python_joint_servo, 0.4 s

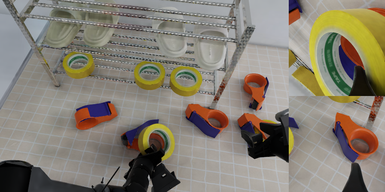R joints -9 65 -52 39 49 -58, 303 -237 230, 63 39 -67, 53 -84 1, 51. L joints -74 98 -46 73 49 3, 248 33 75, 76 -4 -65, -48 64 -60, 41. Camera 13 2 768, 54 10 -84, 18 -98 0
right.servo_j([-0.157, 1.131, -0.906, 0.685, 0.860, -1.010])
right.gripper.move(0.051)
left.servo_j([-1.293, 1.707, -0.796, 1.279, 0.859, 0.055])
left.gripper.move(0.041)

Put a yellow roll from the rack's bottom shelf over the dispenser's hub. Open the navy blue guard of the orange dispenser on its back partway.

right.gripper.move(0.050)
left.servo_j([-1.284, 1.735, -0.749, 1.348, 0.836, -0.308])
left.gripper.move(0.000)
